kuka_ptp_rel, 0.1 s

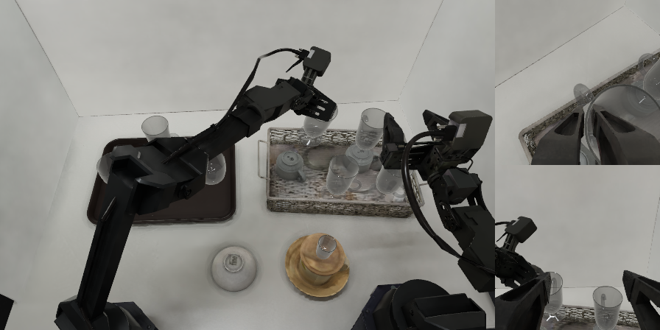R joints 1 -54 68 0 -13 1, 295 -284 389, 100 5 -3, 4 -100 -3, 67. L joints -45 36 -25 10 31 -13, 493 -167 244, 59 -45 -67, -62 -78 -2, 5. Camera -105 34 832, 58 -4 -81, -7 -100 0

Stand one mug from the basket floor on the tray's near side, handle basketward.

L: PTP_REL {A1 2.11, A2 -2.19, A3 3.48, A4 -8.21, A5 -0.49, A6 10.45}
L: GRIP(0.0)
